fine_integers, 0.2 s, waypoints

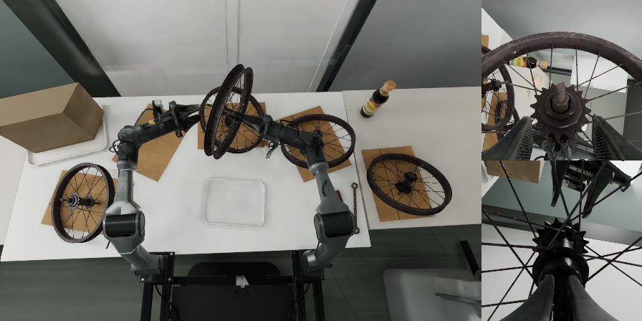R 438 -55 383, 43 90 -2, -12 8 99, 9. L 465 111 389, 45 -88 -13, 16 -6 99, 44. Camera 0 -10 1193, 34 -2 -94, -3 -100 1
43841,-5466,38315,3018,19696,18718,931,46488,11149,38950,16337,4944,2690,4444

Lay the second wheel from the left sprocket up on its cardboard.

43921,-5463,38099,3067,19812,18664,0,46882,10402,38796,16332,4934,2689,4362
